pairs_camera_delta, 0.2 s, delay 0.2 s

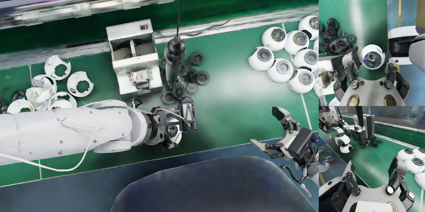R 269 45 832, -77 -60 21, 63 -76 14, 102. L 37 65 849, 56 8 82, 11 98 -17, 72. Camera 921, 0 -18 -98

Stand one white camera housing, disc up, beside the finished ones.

R: position x=-2 y=+2 z=+1 rotation rx=-0.2 ry=+0.0 rz=-0.5 grip=-1 | L: position x=+93 y=-2 z=+39 rotation rx=-0.6 ry=-2.6 rz=-18.9 grip=-24
